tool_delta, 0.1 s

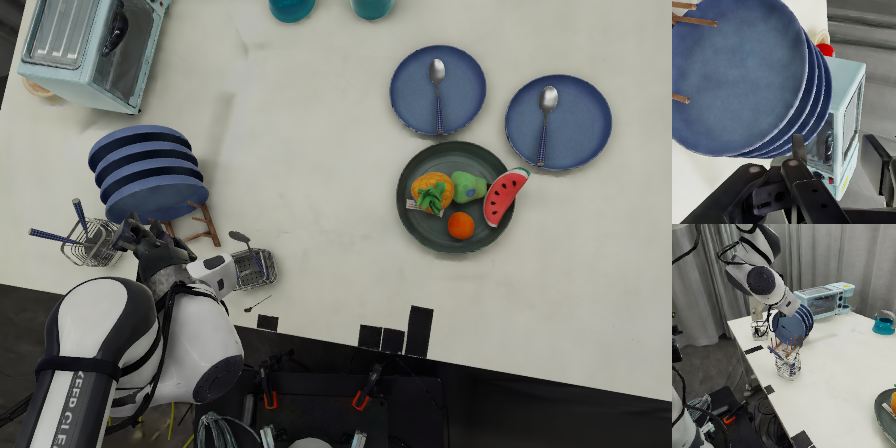R -431 634 88, -64 46 62, -42 -88 23, 41. Camera 926, -15 98 12, 99 15 0

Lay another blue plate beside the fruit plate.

R516490517491504501499
